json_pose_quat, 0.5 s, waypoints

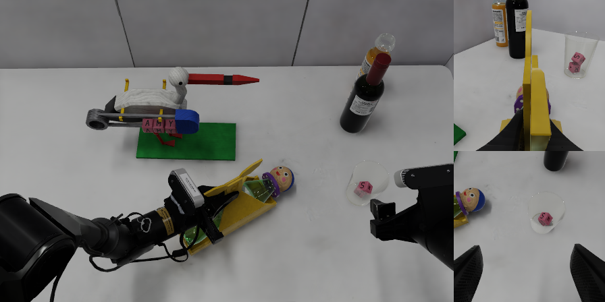R 233 -277 255, 64 10 -76, 15 -99 0, 69. L 306 -17 114, 51 -83 -25, -85 -52 0, 8. Camera -1 -13 879, 46 0 -89, 0 -100 0
{"right": {"position": [0.233, -0.277, 0.255], "rotation": [0.026, -0.937, -0.071, -0.342], "gripper": 0.069}, "left": {"position": [0.306, -0.017, 0.114], "rotation": [0.301, 0.690, -0.385, 0.534], "gripper": 0.008}}

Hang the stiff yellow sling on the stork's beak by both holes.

{"right": {"position": [0.233, -0.278, 0.255], "rotation": [0.026, -0.936, -0.075, -0.342], "gripper": 0.070}, "left": {"position": [0.317, -0.024, 0.149], "rotation": [0.300, 0.691, -0.381, 0.536], "gripper": 0.000}}
